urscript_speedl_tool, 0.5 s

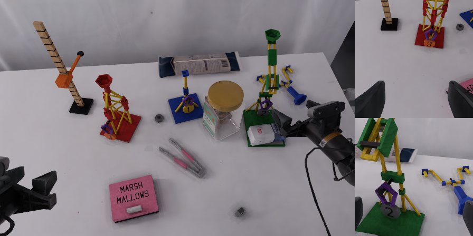R 286 607 448, -33 26 91, 94 9 32, 103. L -298 495 219, 12 61 78, 99 0 -15, 60. Camera 707, -3 82 58, 100 4 0

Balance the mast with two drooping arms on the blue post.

speedl(in_tool([-0.081, 0.156, 0.037, 0.05, -0.13, -0.18]), a=5) # right
rq_move(4) # right
speedl(in_tool([0.000, 0.000, 0.000, 0.00, 0.00, 0.00]), a=5) # left
rq_move(107) # left
